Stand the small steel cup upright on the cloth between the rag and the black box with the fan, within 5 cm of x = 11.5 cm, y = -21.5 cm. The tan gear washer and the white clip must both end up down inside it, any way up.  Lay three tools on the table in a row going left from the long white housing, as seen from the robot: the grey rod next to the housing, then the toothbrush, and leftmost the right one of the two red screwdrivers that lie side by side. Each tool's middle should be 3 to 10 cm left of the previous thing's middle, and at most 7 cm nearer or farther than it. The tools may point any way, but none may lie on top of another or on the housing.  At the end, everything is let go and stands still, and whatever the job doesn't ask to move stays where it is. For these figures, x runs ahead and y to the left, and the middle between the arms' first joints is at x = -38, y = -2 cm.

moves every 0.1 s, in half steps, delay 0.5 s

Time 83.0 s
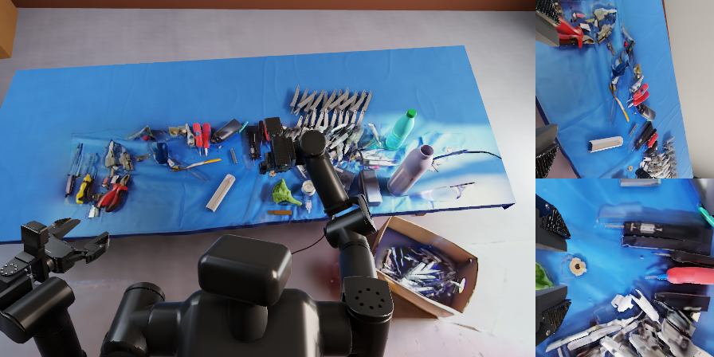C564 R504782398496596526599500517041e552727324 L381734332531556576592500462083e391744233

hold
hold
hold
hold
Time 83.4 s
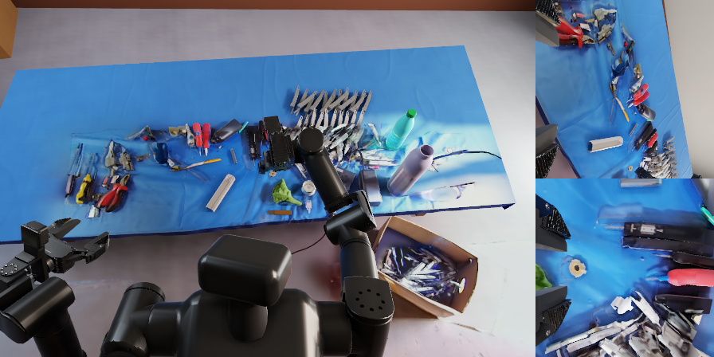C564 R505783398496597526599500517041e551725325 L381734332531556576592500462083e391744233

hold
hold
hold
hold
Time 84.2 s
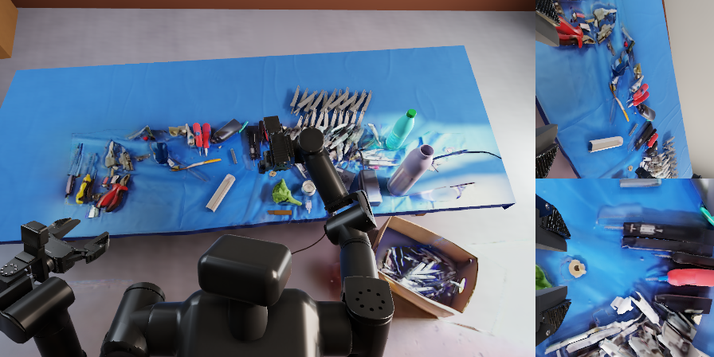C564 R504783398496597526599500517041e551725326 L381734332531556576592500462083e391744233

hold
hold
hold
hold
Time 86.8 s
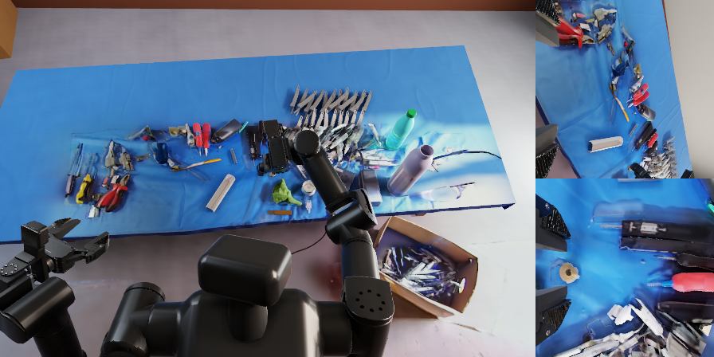C564 R503791400495596526599501516041e552724326 L381734332531556576592500462083e391744233

R499500499500500500488e507494504
R504502498500500497488
R501502499499500499488
R499502499500498500488
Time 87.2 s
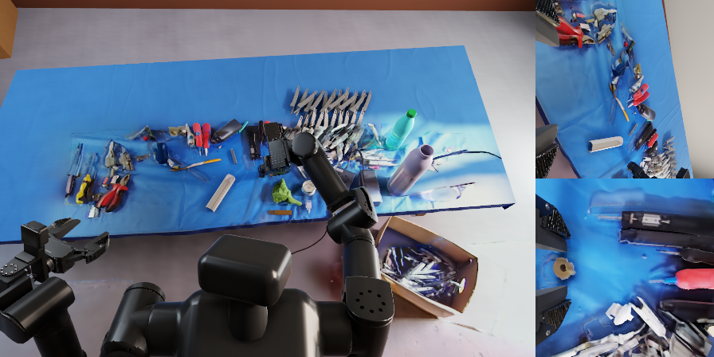C564 R504795401496597526599500516040e553723326 L381734332531556576592500462083e391744233

R500504497500498500488
R500504497500500500488
R500504497499500499494
R500504497499500499494
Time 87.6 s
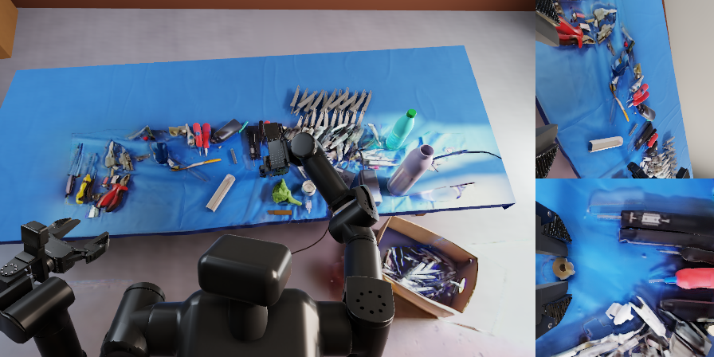C564 R504795401496596526599500516027e553723327 L381734332531556576592500462083e391744233

R500502497500500500494
R500502497500500500504
R500504497
hold
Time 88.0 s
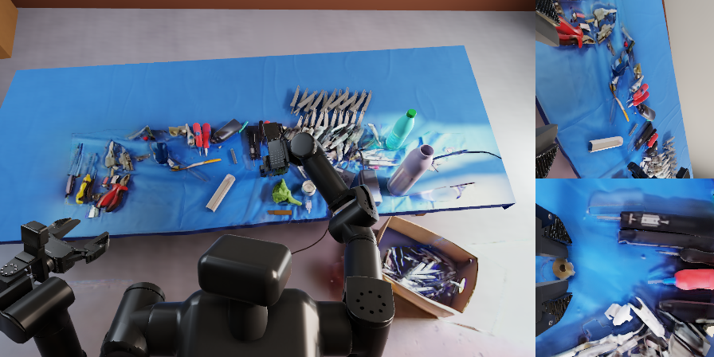C564 R504795401496596526599500516026e553722327 L381734332531556576592500462083e391744233

hold
hold
R501474499
R500444500
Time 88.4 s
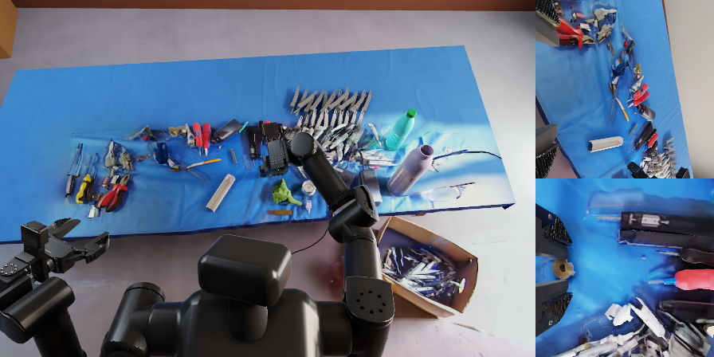C564 R504795401496596526599500516026e553722327 L381734332531556576592500462083e391744233

R525418493
R553408483
R590446466e608500473
R607480453e627500458
R609500450
R584498452
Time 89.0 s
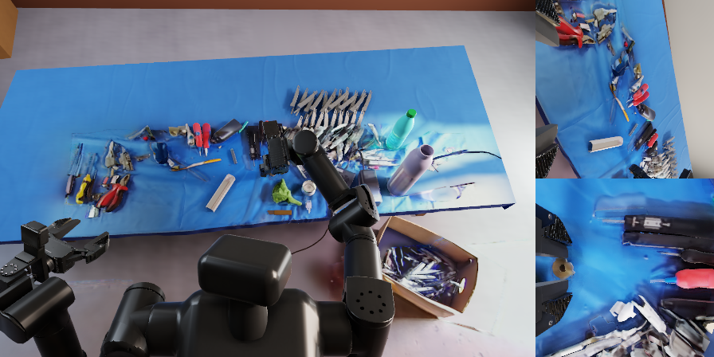C564 R505786398496597525599500516026e558722326 L381734332531556576592500462083e391744233

R558496469
R543500482e551474479
R521510489e540472488
R521516495
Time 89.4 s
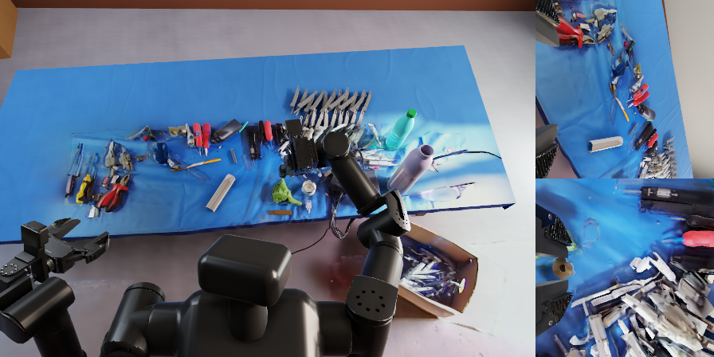C564 R526780390496597525599500515026e576722320 L381734332531556576592500462083e391744233

R507524495
R504526498
R499514501e506494500
Re506488503
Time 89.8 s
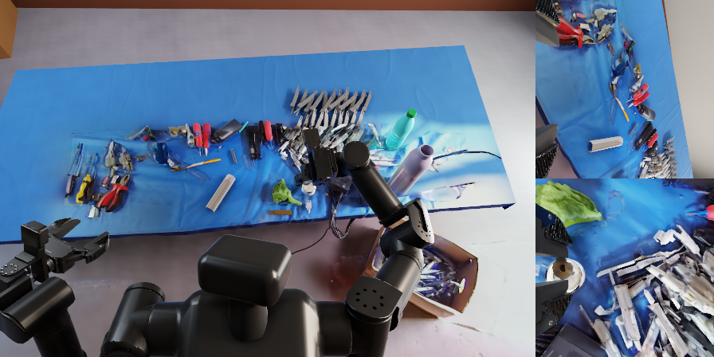C564 R536782385496597526599500516026e587722314 L381734332531556576592500462083e391744233

R502494504
R500494503
R499494504
R497494503
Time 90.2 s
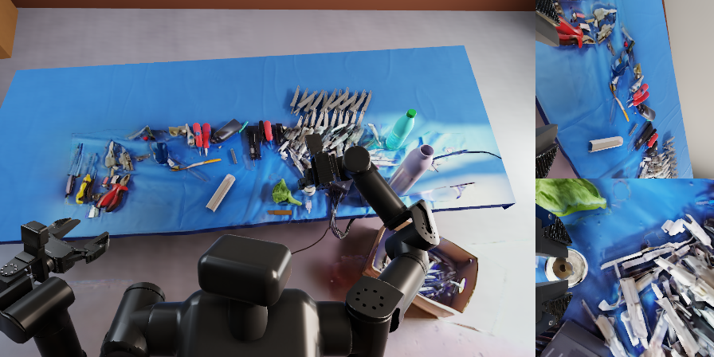C564 R536787384496597525599500516026e589721312 L381734332531556576592500462083e391744233

R499496501
hold
hold
hold
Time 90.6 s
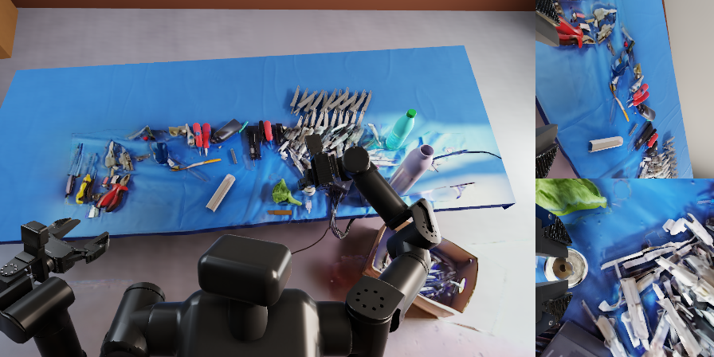C564 R537787384496597526599499516026e589720312 L381734332531556576592500462083e391744233

hold
R500498500500500500514
R500498500500500500514
R501500501500500500512
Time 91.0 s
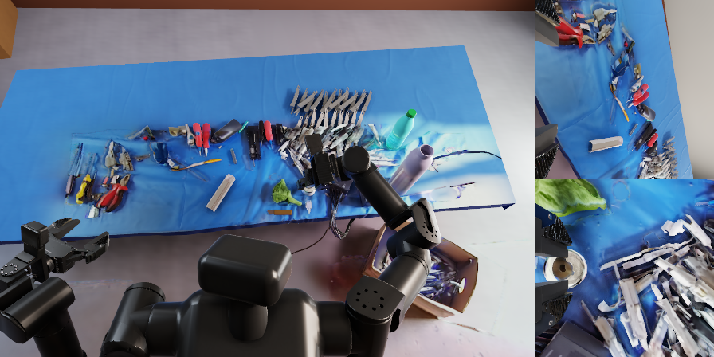C564 R537786384496597526599500516026e589720312 L381734332531556576592500462083e391744233

R501500501500500500505
hold
hold
hold
R493482510500506500494
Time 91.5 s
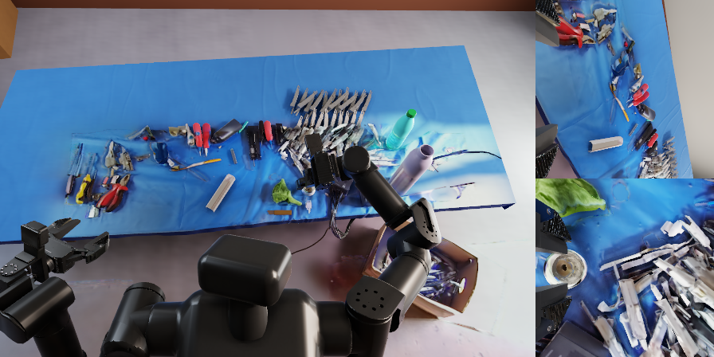C564 R537786384496596526599500516038e589720312 L381734332531556576592500462083e391744233

R484464521500514500494
R460480553499534501495
R445508577497550500500e428494553
R435522584494558500500e405490557
R438520590496560499500
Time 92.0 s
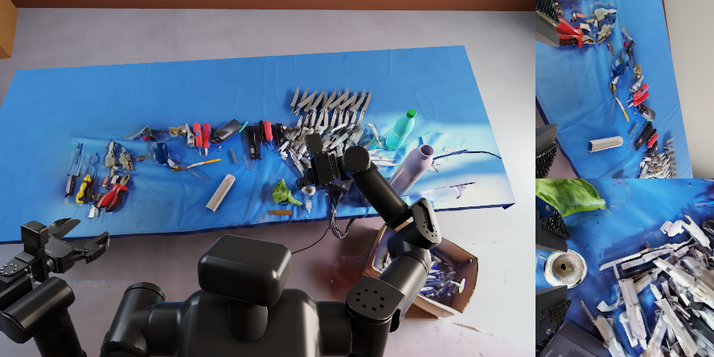C564 R537785385497597526599500515038e587720314 L381734332531556576592500462083e391744233

R442520582497558500500
R450520573497552500500
R469514555496540499500
R478508539499528499500
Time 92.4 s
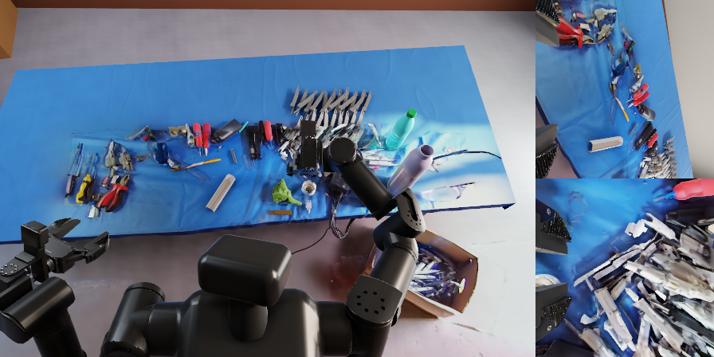C564 R526784398503597524599501483034e575718321 L381734332531556576592500462083e391744233

R497506521499514499500
R500504506e486484506
R503500500
R504500501
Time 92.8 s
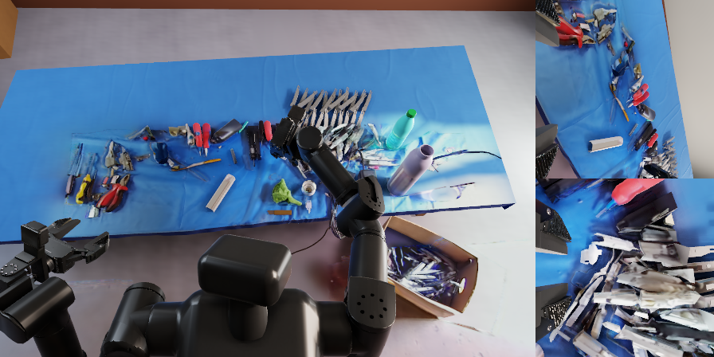C564 R514787413511597520587501450034e554715330 L381734332531556576592500462083e391744233

hold
hold
hold
hold
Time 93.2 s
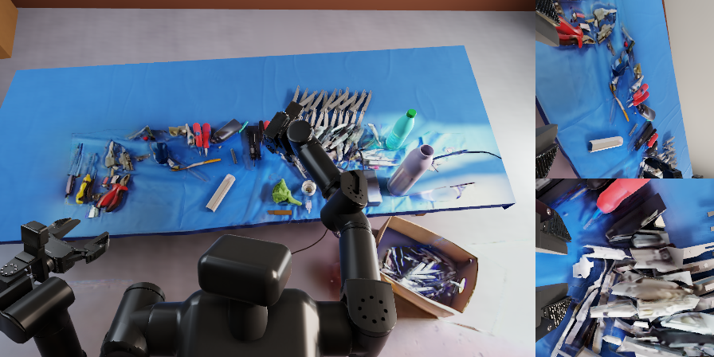C564 R514788416512598518584500445034e545711332 L381734332531556576592500462083e391744233

R501514501
R505528507
R506530505
R509522502
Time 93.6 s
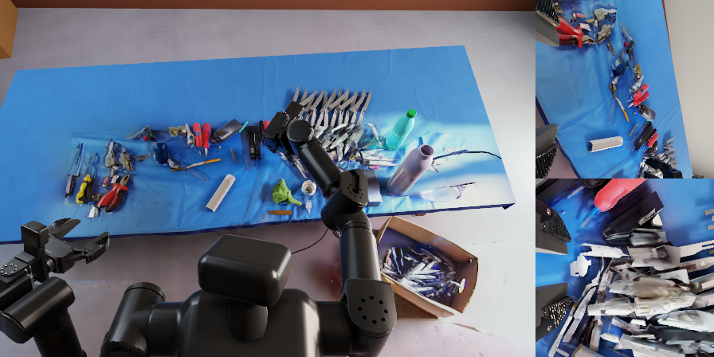C564 R514788416512597519584500445034e545711332 L381734332531556576592500462083e391744233

R507520501
R503520503
R503510503501500499494
R507502501500502497494
R504502498499502499488
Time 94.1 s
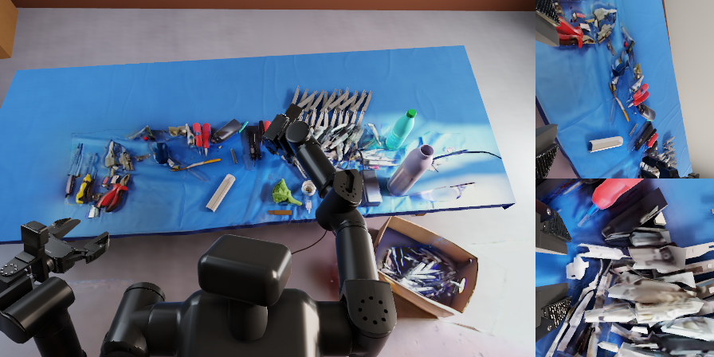C564 R514793417512598519584500445034e541710332 L381734332531556576592500462083e391744233

R501502499500500500488
R501502499500500500488
R501504499500500500488
R499504499500500500489
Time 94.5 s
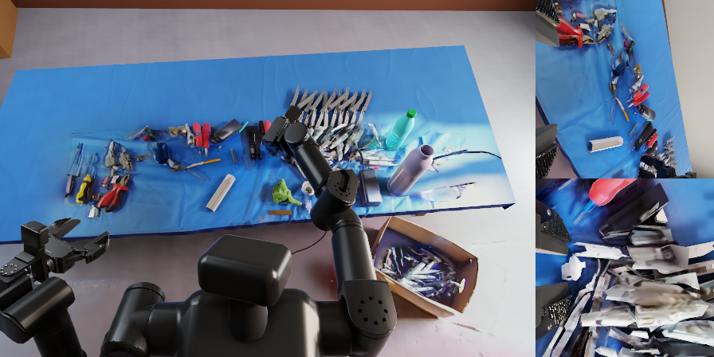C564 R515795417513597519583500445030e538710332 L381734332531556576592500462083e391744233

R499504499500500500489
R499504499499500501494
R499504499499500501494
R500504497500500500494
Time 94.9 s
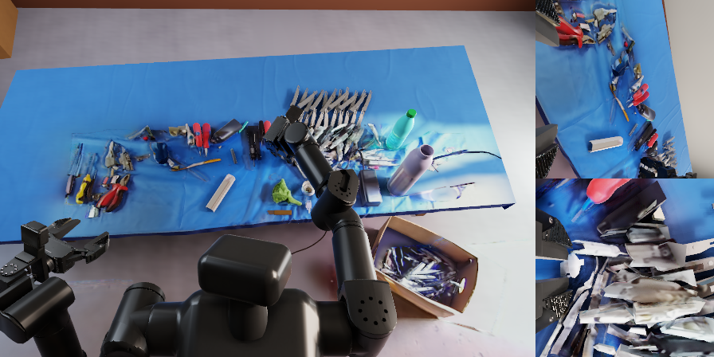C564 R515795417513597519583500445020e538710332 L381734332531556576592500462083e391744233

R500504497500498500504
R500504497
R500504497
R500504497
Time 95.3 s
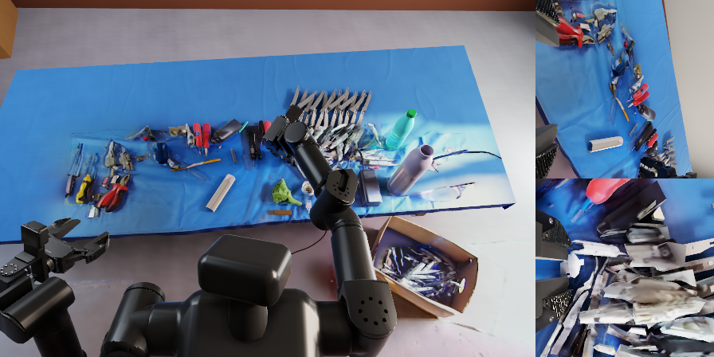C564 R515795418513597519583500444020e538709332 L381734332531556576592500462083e391744233

R500504497
R500504497
R500504497
R500478497
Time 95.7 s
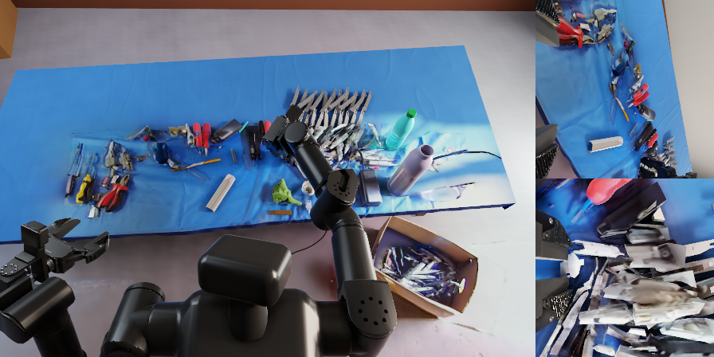C564 R515795418513597519583500445020e539710332 L381734332531556576592500462083e391744233

R501452499
R509424487
R514410470
R533442433
R542474406
R554500392e646500448
R554500392
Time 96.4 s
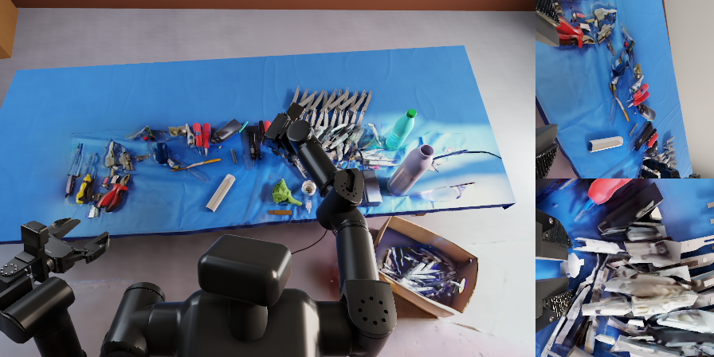C564 R517787416514597518583498444020e549711331 L381734332531556576592500462083e391744233

R542498411
R533500425e570484461
R521504446e548478473
R518506465
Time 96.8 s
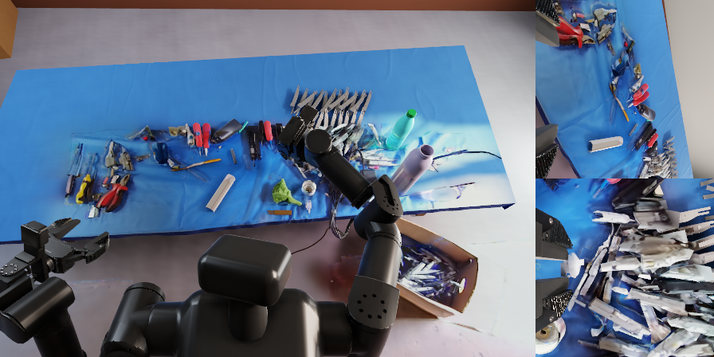C564 R527780400512598518582500443020e573715324 L381734332531556576592500462083e391744233

R509514475
R508522483
R504530487e508484500
R504528493e506478505
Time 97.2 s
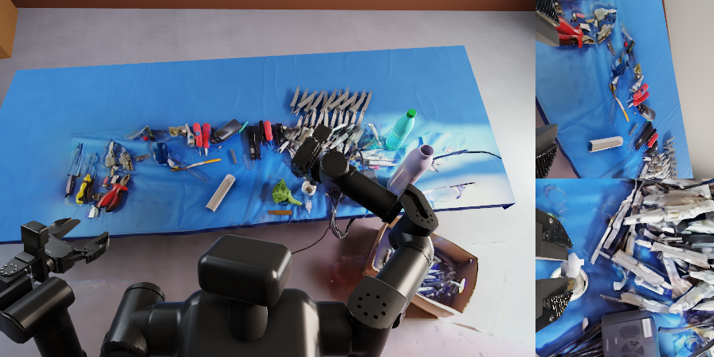C564 R535780386513597519583500444020e589713316 L381734332531556576592500462083e391744233

R506514497
R504504498
hold
hold
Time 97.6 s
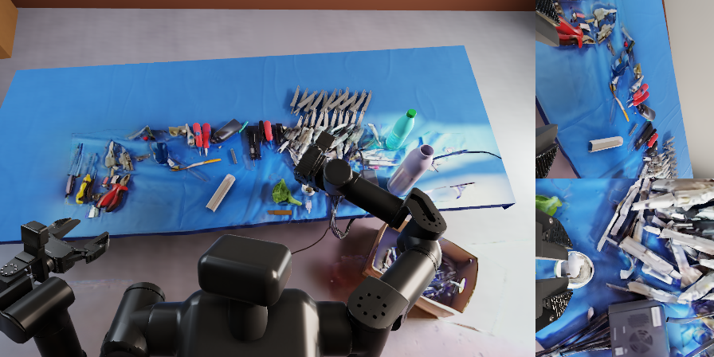C564 R535784382512598519583501445020e592712314 L381734332531556576592500462083e391744233

hold
hold
R500498497500500500514 L519510517497496500460
R501498499500502500514 L539520535494492500460
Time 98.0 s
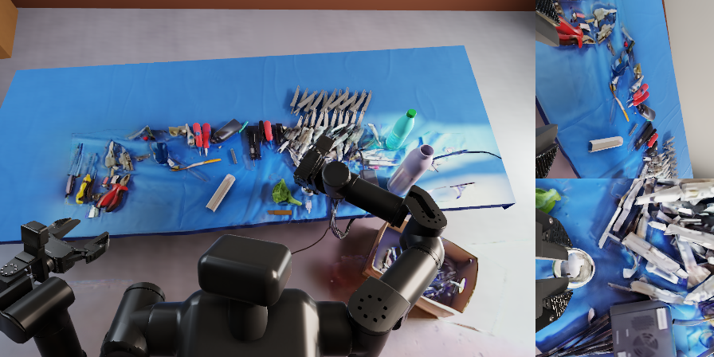C564 R536786382512597519584500445020e593710315 L381734332531556576592500462083e391744233

R501496499500500500511 L571532559493490502460
R501496499500500500505e502474507 L584544571501494501470
Re502470510 L563524543500500500486
R501496501 L529504515493496496494e429432477
R503476497 L540514536487486499500e395414505
R503452494 L577530561484480499500e381402527
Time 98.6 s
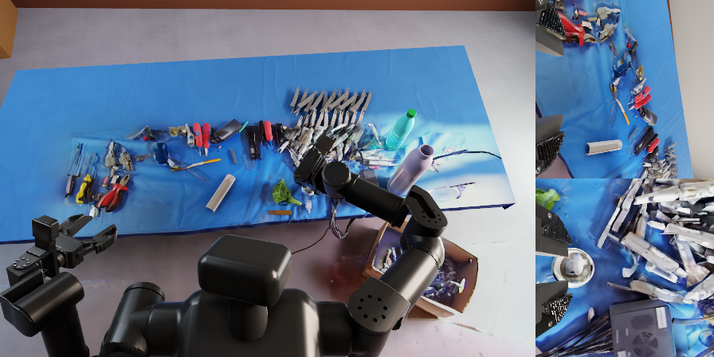C564 R536786382512597519583500445031e593709315 L387738339525559577595499469048e390745236

R518430471510498495540e536456478 L619538580482476500500e368382545
R532420443515494492540e557448457 L651544596480470498500e361368577
R540432423515492489540 L673554604476464497500e355350617
R537442423514492491524 L678568604470458494500e358336655
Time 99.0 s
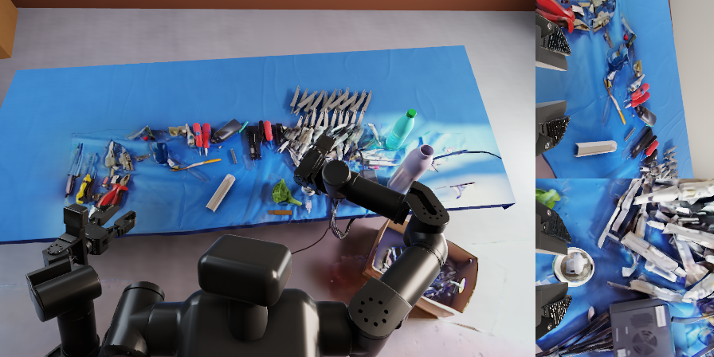C564 R536785381513598518583500445032e595704315 L394744347525559577595500470035e389746242

R519470449507494495513 L641576571464456492500e377346640
R510482471506496497505 L615604552453450493500e405364656
R506490487e507478493 L565620526450450498500e443404637
R510486480503498497500e512472487 L554628535452452505500e504472654
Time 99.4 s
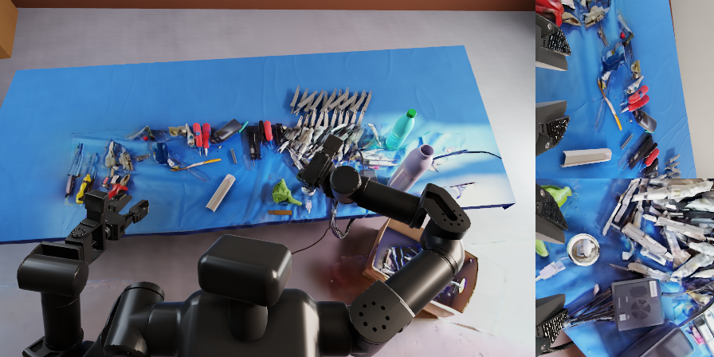C564 R543770373517595527584500446070e602698309 L406746360521558579596504471035e379739248

R508488488 L568612556462462509500e565540661
R503496494 L599588581473470506500e611574664
L627564593482480502500e633570655
L625544588489488501500
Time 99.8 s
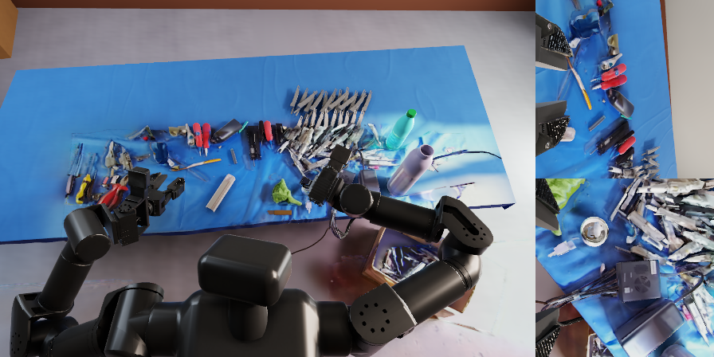C564 R546766365519593531586500449083e608695302 L429749375517561578598496483035e371730267

Re499478504 L601540585492484500500
Re499472504 L599544581492484500500
L593540573492486500500
L584536568492486500500
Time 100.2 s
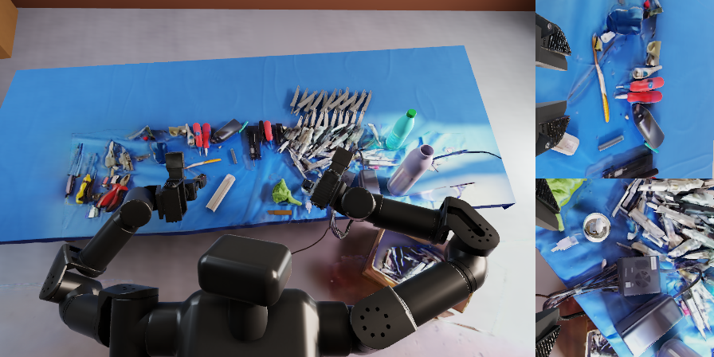C564 R547764363519593532586500449083e609691301 L443768387498576565600498506035e384735291

L562526553493488502500
L544516537496492502500
Re497478503 L521506519e519482520
Re497480503 L509500505e499488510
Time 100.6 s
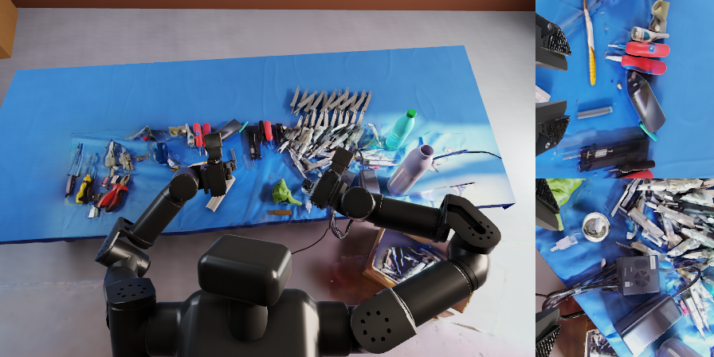C564 R547764364520593532586499449083e609689301 L462777404490580559598499518035e407739310

hold
hold
hold
hold
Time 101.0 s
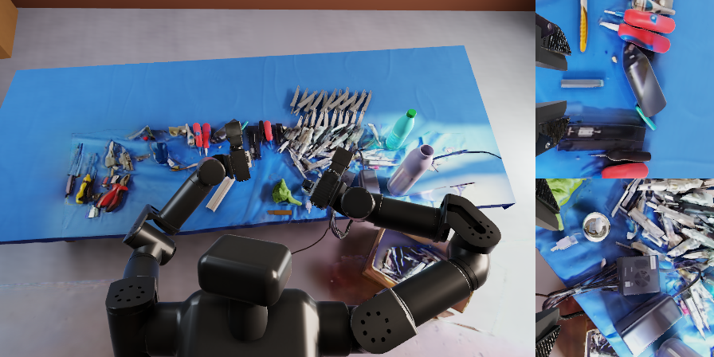C564 R547764363519593532586500449083e609689301 L472782411486582556597500524035e420737317

hold
hold
hold
hold
L492516515
